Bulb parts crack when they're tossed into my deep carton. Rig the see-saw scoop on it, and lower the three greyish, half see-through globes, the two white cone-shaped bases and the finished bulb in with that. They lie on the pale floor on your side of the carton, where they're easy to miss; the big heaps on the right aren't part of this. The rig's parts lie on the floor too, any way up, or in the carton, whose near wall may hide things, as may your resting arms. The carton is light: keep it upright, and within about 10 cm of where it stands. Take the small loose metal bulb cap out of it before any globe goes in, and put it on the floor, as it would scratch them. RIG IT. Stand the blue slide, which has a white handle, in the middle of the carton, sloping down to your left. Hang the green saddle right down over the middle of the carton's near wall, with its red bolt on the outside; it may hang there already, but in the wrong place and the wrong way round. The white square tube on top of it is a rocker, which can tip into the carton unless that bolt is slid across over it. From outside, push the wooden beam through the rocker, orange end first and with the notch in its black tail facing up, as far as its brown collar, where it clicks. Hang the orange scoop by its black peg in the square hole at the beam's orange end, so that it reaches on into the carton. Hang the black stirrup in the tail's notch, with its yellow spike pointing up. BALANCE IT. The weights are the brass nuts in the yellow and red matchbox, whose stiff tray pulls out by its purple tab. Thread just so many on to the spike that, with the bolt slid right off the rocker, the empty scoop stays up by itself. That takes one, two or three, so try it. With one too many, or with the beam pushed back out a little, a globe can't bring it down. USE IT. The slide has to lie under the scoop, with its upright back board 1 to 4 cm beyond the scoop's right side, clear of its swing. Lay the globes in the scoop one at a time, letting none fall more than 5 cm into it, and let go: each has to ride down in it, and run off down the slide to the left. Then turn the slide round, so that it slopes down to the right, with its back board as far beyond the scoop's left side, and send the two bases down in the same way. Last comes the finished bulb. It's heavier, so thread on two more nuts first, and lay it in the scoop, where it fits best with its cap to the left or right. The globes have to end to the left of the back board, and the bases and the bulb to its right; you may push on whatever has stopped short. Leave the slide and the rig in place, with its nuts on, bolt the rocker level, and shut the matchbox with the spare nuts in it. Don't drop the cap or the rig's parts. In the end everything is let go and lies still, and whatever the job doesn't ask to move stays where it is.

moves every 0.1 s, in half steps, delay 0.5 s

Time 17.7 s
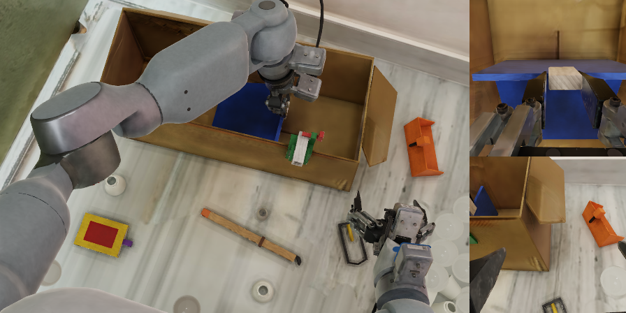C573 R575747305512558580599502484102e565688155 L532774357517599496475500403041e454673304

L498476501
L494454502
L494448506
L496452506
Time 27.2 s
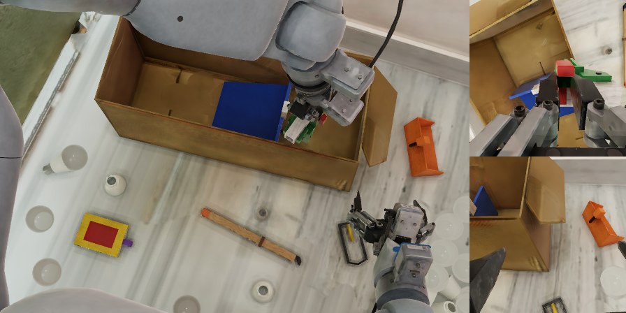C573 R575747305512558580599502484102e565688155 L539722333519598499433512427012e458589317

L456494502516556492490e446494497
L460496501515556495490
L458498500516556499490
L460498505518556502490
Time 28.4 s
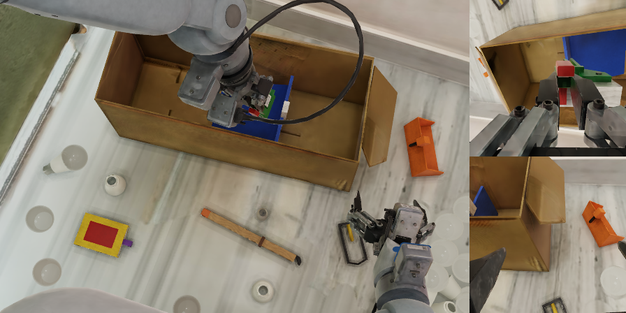C573 R575747305512558580599502484102e565688155 L515719335525597500417521551012e438580314

L468506498505556521490e553478488
L470508500503554522490e569476485
L468508507506556523490
L470514506503554522490
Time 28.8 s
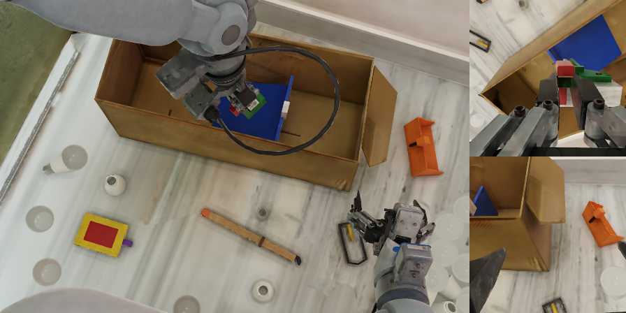C573 R575747305512558580599502484102e565688155 L508720335513599501444506583012e442578313

L475520500498554520490
L483522500497546516490
L487520500498536513490
L494514502498524507490
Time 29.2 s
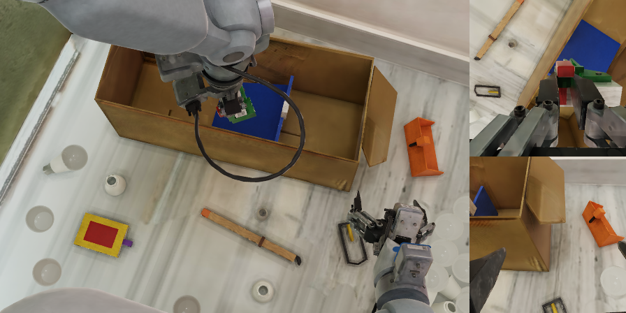C573 R575747305512558580599502484102e565688155 L501722335498600503484497599012e452576312

L494510502498516505490
L496504506501508502490
Le490508508
Le486508507
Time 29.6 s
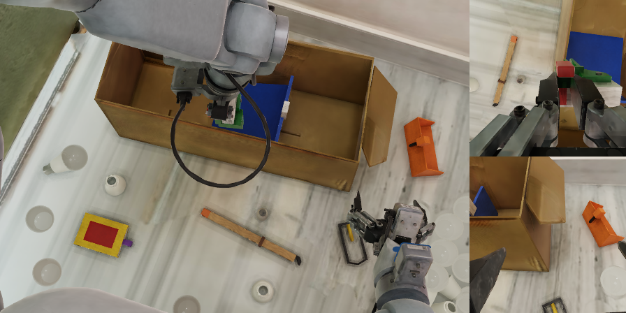C573 R575747305512558580599502484102e565688155 L498726335487599504519498598012e460576311

hold
hold
hold
hold
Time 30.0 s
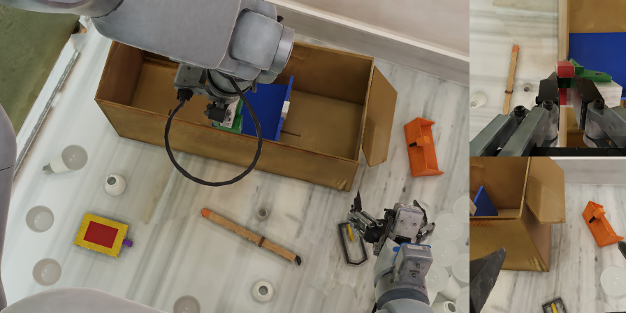C573 R575747305512558580599502484102e565688155 L497727335486599505526499597012e463577310

L502506499
L506510498
L509512495498498501490
L509508497
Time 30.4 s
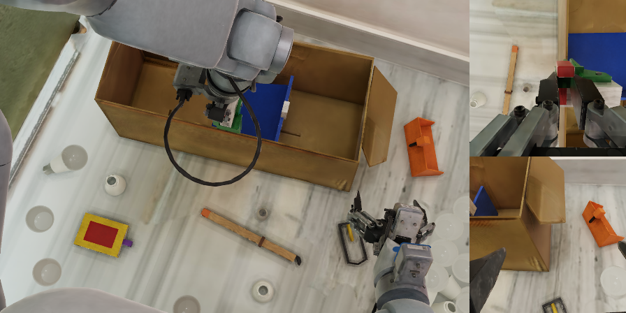C573 R575747305512558580599502484102e565688155 L497727335486599504526499597012e462578311

L506510500e491518511
L502512499e487520513
L502516499
L503516501
L502516499
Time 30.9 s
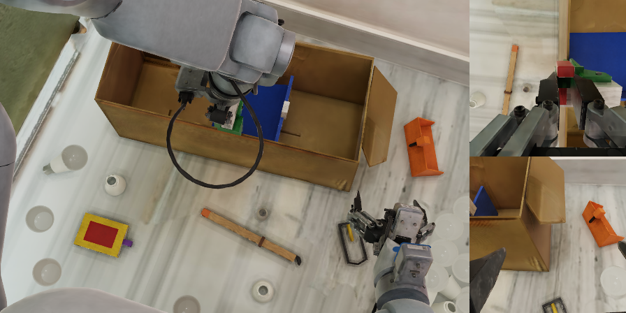C573 R575747305512558580599502484102e565688155 L498729334486599504525500597012e462580312

L502516499
L502514499
L500514500
L500516500
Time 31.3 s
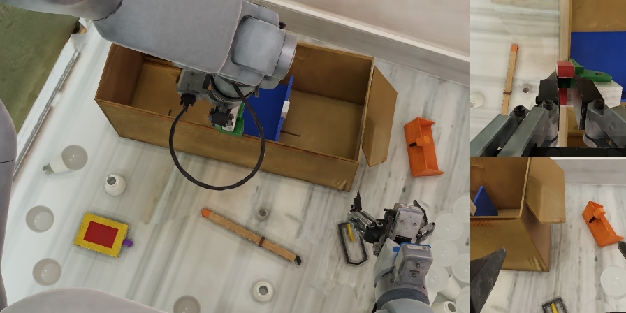C573 R575747305512558580599502484102e565688155 L498732335485599504525500597012e461583314

L500518500
L500516500
L500514500
L500514500e494518508
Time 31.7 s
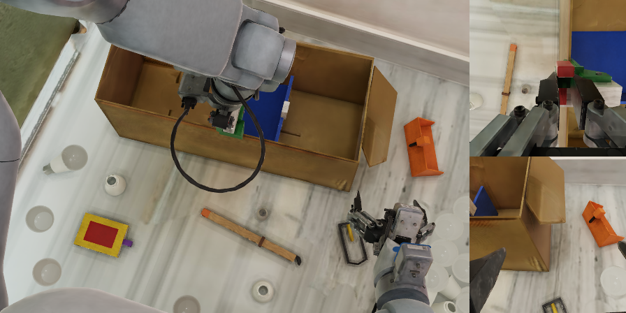C573 R575747305512558580599502484102e565688155 L498735334486599504525500597012e462585315

L500516500e494520508
L502516499
L502516499
L502516499
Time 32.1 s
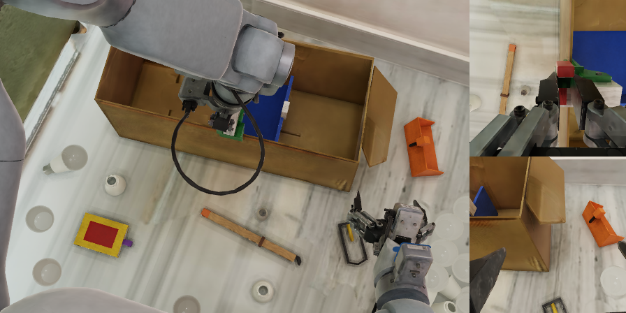C573 R575747305512558580599502484102e565688155 L498738334486599504525500597012e462587316

L502516499
L502516499
L500516500
L500516500
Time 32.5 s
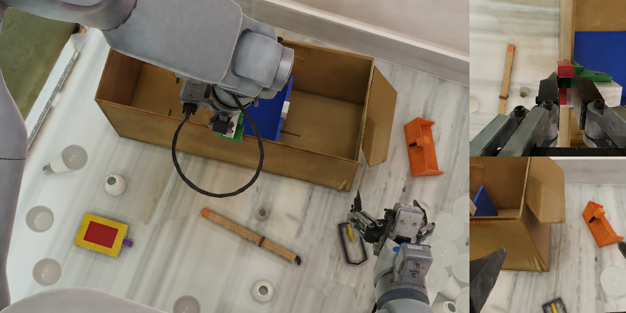C573 R575747305512558580599502484102e565688155 L498741334485599504525500597012e462590317

L500516500
L500516500
L500514500
L500500500
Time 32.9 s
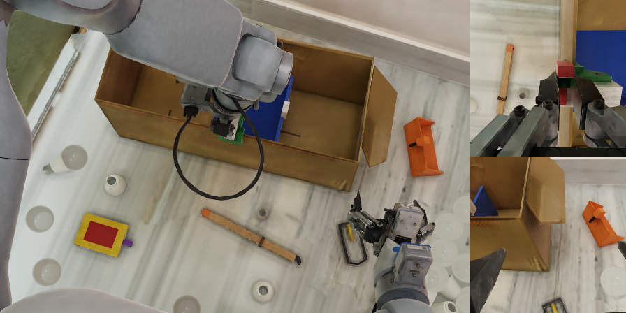C573 R575747305512558580599502484102e565688155 L498744334486599504525500597012e462593317

hold
L500500500
hold
L500500500500500500516
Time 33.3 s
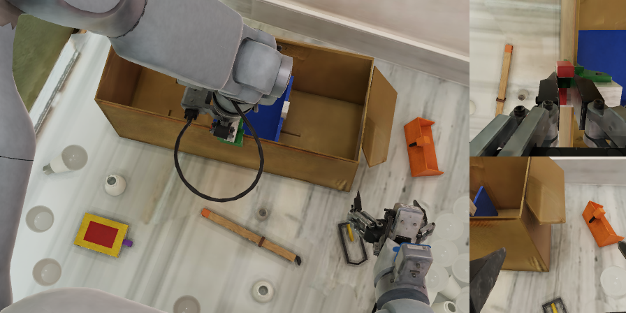C573 R575747305512558580599502484102e565688155 L498746334486599504525500597012e463594318

L500500500500500500516
L500498500500500500514
L500498500500500500505
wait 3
L502478499
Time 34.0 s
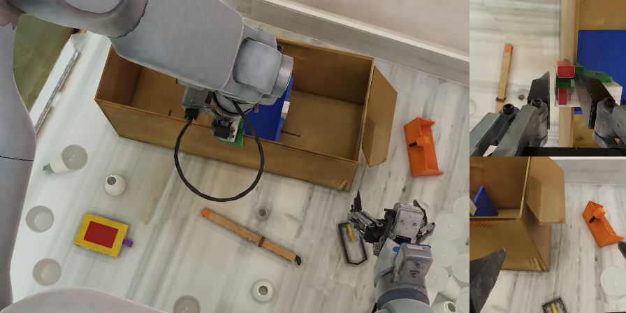C573 R575747305512558580599502484102e565688155 L498746334486599504525500597026e463594318

L506456498
L510448499
L510454499
L506474498
L501490497
L501500496
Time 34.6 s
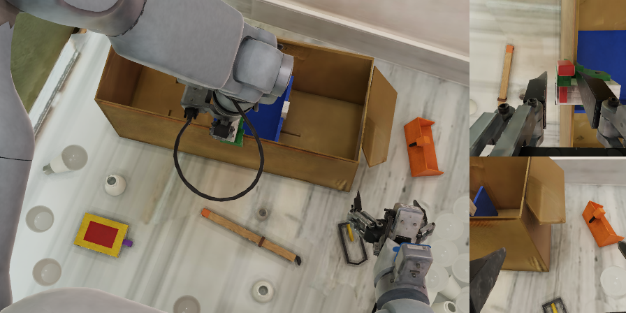C573 R575747305512558580599502484102e565688155 L498742334485599504525500597027e463592317

hold
hold
hold
hold
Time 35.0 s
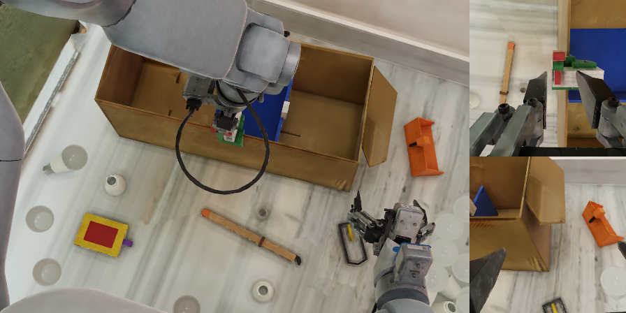C573 R575747305512558580599502484102e565688155 L500736334486599504525500597027e462587315

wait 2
R494502502e501502504
R480508509499502503500e506506513
R460518518496504508500e514514527
R438528521492504509500e520520540
R420536519488502508500e525522548
R405544512482500508500e530522557
R403552500479498505500e533522565
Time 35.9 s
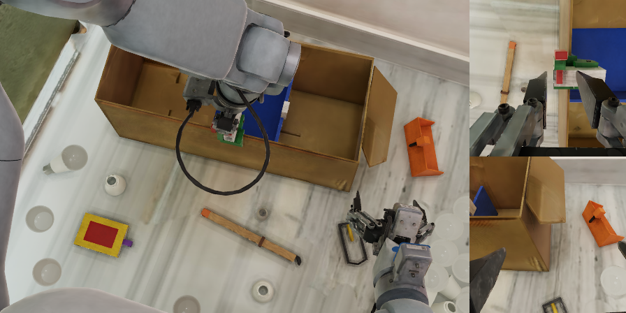C573 R574747306512559580598503483102e566689157 L500736334486599504525500597027e462587315

R402556485477496500500e536518568
R410560465472492493500e537516572
R422558453470488487500e535512572
R445554445470488481500e535508570
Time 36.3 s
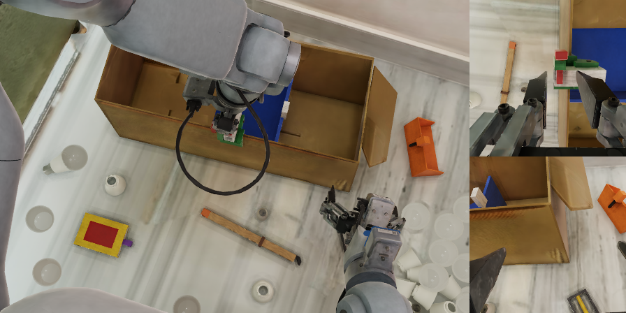C573 R560755309511567574597507478102e571692165 L500736334486599504525500597027e462587315

R465548440471488478500e531504565
R482538443475486477500e528500558
R496528453480488477500e524498547
R503518465487490481500e519498536
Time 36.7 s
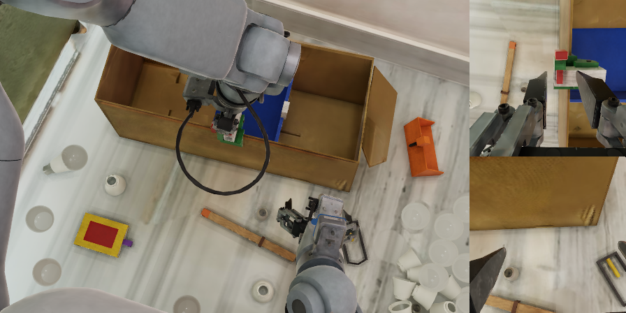C573 R542767302512580559598500480102e578695178 L500736334486599504525500597027e462587315

R504510480494492489500e513496521
R503506490497496497500e507498508
hold
hold
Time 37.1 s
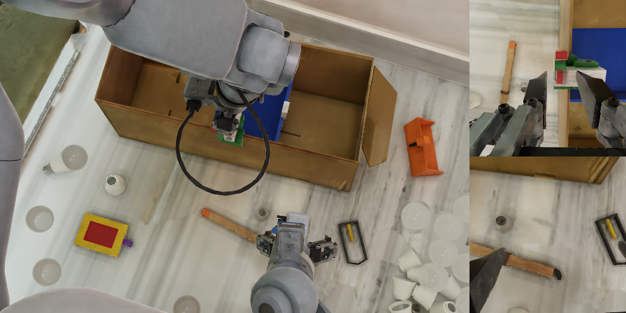C573 R538775289522587544598481489102e583696189 L500736334486599504525500597027e462587315

hold
hold
R491500505500498500500e498502507
R466498518501490504500e503502522
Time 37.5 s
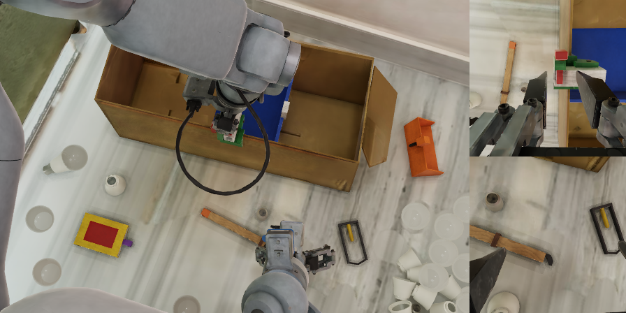C573 R539777286524587543597477493102e585696193 L500736334486599504525500597027e462587315

R431496534506480511500e511498545
R404494546508470516500e521494567
R387492545508460516500e526488586
R380492539507452514500e529480602
R382498526505446513500e530468612
R398506510501444510500e533454620
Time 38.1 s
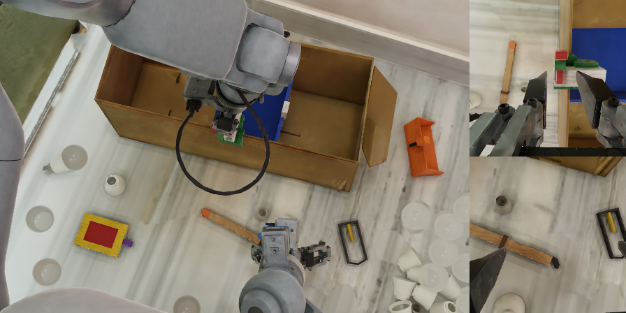C573 R532776290518587546598480500102e586695199 L500736334486599504525500597027e462587315

R426516494498444505500e534440624
R461526478496442499500e535426619
R504536469491444492500e533414614
R546542467487450487500e529404604
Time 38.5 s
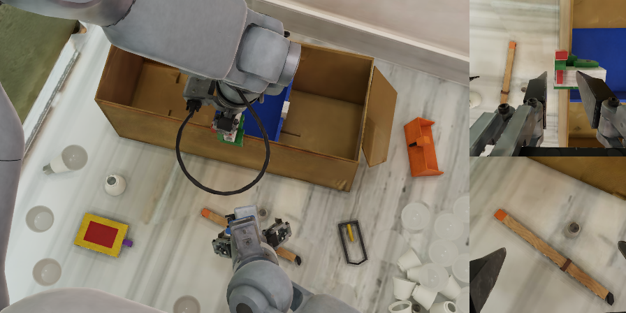C573 R507776297490586550595492531102e592690217 L500736334486599504525500597027e462587315

R581540472486458484500e526400593
R610538475487464479500e521398579
R624530480487470479500e516402564
R626520486487478481500e513410550
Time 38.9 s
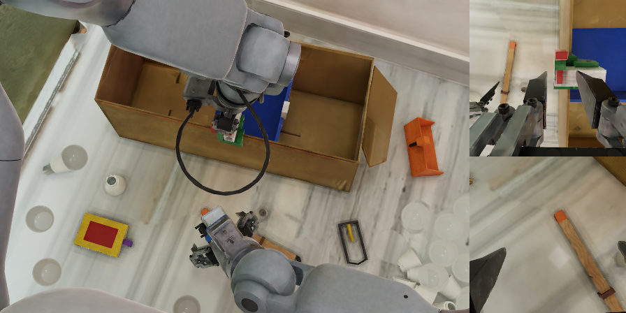C573 R496781292470588537574497567102e598677239 L500736334486599504525500597027e462587315

R616510494488484483500e510424537
R592504496491490486500e507444525
R556500502495494491500e503466514
R520500497e500486506
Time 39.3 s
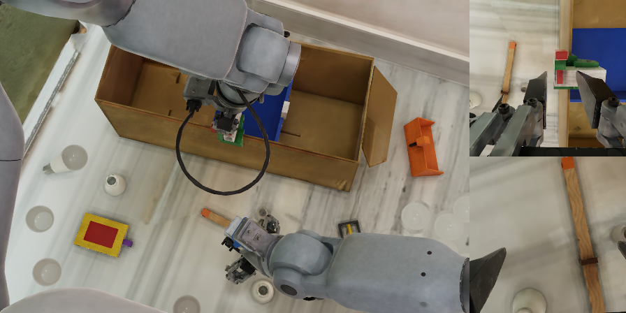C573 R515788286472594519554499584102e603659256 L500736334486599504525500597027e462587315

R504500499
hold
hold
hold
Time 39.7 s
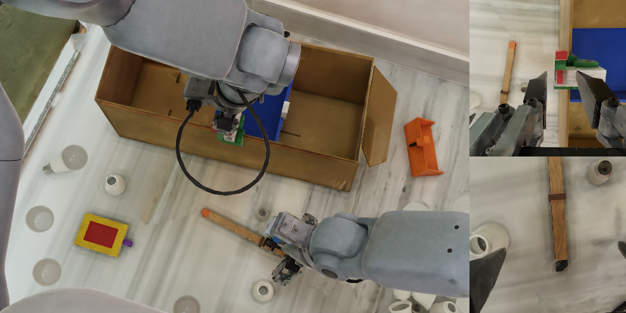C573 R533789285480597510547500588102e604647262 L500736334486599504525500597027e462587315

R494518500500500500460
R490534501500500500460
R487546500500500500460
R488548502500500500463e466528518
R490546501500500500475e466526518
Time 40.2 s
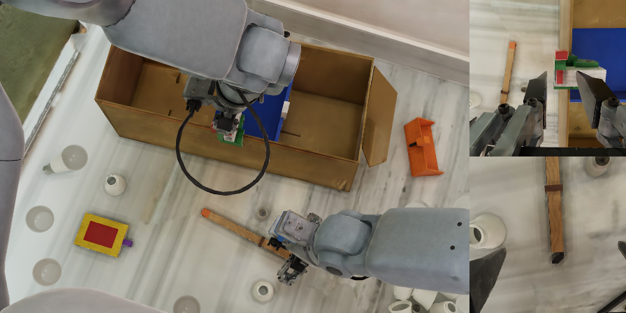C573 R534789285481598510546500589102e604646262 L500736334486599504525500597027e462587315

R496544501500500500487
R502528499
R501512497
hold
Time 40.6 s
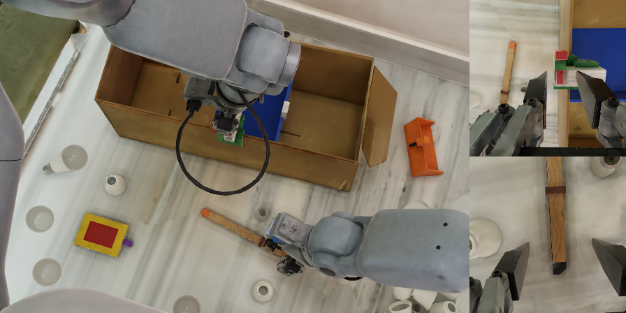C573 R531797285480597510546500589049e600651264 L500736334486599504525500597027e462587315

R497502497
R497502497
hold
hold
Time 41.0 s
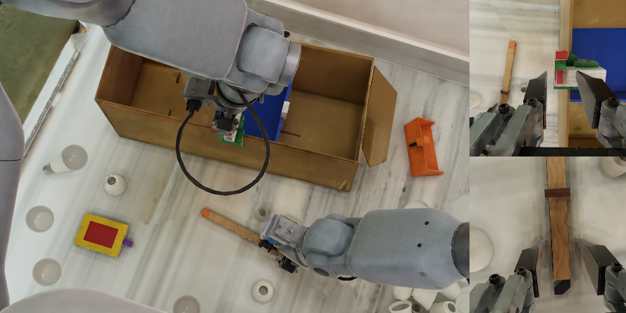C573 R531802286480597510546500589036e596654265 L500736334486599504525500597027e462587315

hold
hold
R500500500500500500470
R500500500500500500470
R500500500500500500480
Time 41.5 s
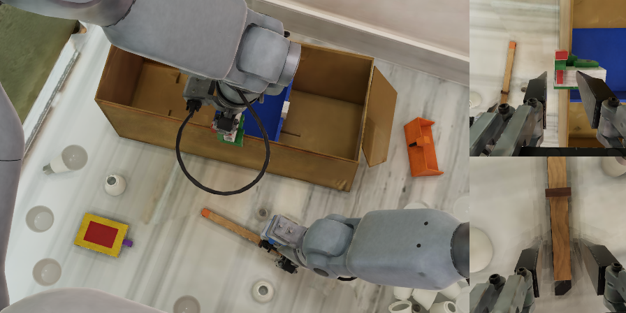C573 R530802286480597510546500589036e596654265 L500736334486599504525500597027e462587315

R500500500500500500491
R500500500500500500491
R500500500500500500491
hold
hold
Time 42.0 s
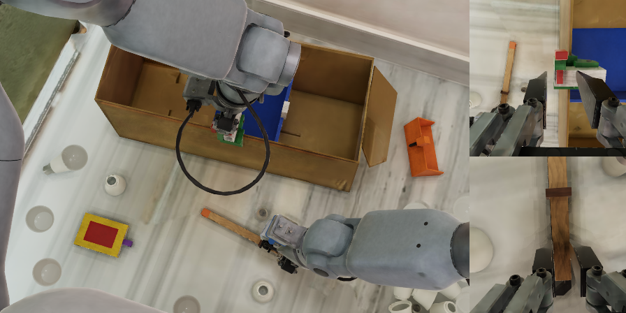C573 R530802286480597510546500589016e596654265 L500736334486599504525500597027e461586316

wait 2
R500480500 L499490503502496493500
R500460500 L498480505503494484500
R499444504 L486466522505490466500
R498438507 L476458536508484455500
R498434505e512444515 L457466548510480450500
R498434505e508440516 L456478549510482448500e348502476
R501444502 L455494541507484458500e380514476
R502454499 L460500537507486466500
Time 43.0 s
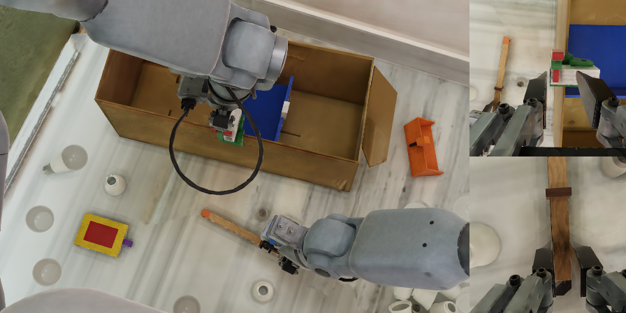C573 R531796285480598510546500589016e598649266 L500732336499600505520495598027e449585315

R502474499 L474502524504492475500
R501490502e487478517 L481506513502494487500
R503498503e485484518 L494502506502498493500
R506498504 L497502503
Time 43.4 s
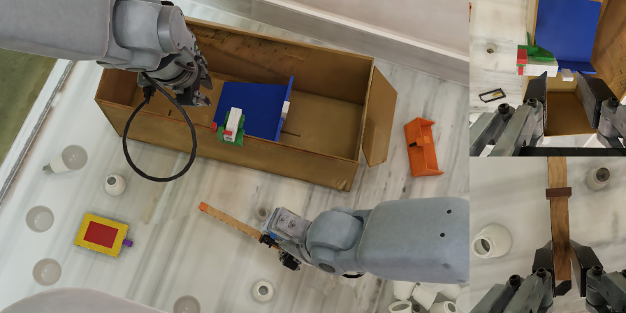C573 R530784286480597510546500589016e601641268 L493727347533593514503484599027e421584313

R504498501
hold
hold
hold
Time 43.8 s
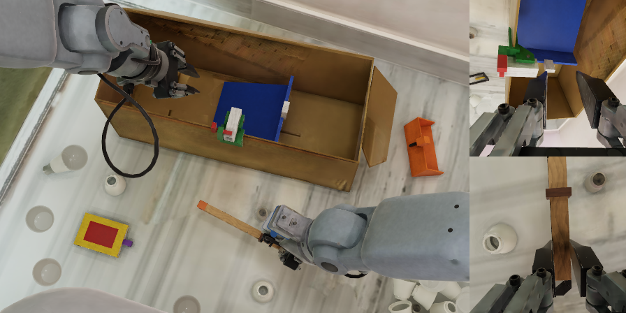C573 R530781285480597510546501589016e601637269 L490727351544588518497481598027e410588310

R496502495498502501490e498502501
R484508472489506506490e497508499
R465514440478512516490e499516496
R445514415468518524490e501524491
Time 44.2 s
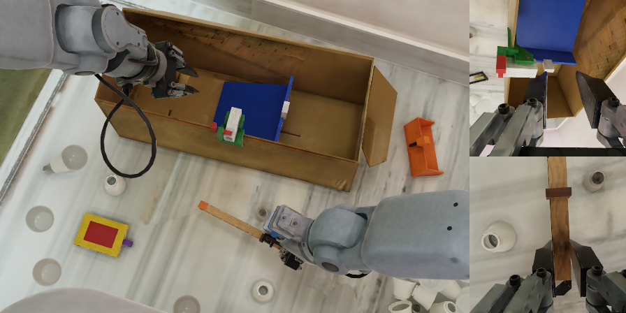C573 R530781285480597510546500589016e601636269 L489727351544588518497481598027e409588310

R432508401459524529490e502532489
R412496397455530536490e503538484
R397480409454536543490e502542482
R389464422453540548490e502546480
